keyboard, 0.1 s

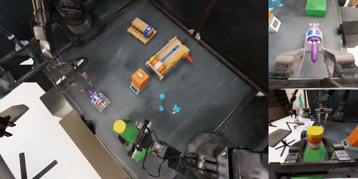R -63 671 46, -86 17 47, 48 2 87, 47. L -228 710 229, 56 63 -53, -69 1 -72, 36. Camera 793, -1 96 29, 100 1 0

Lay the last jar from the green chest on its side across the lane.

R> d11 r8 w17 k2 e1 l3 x44
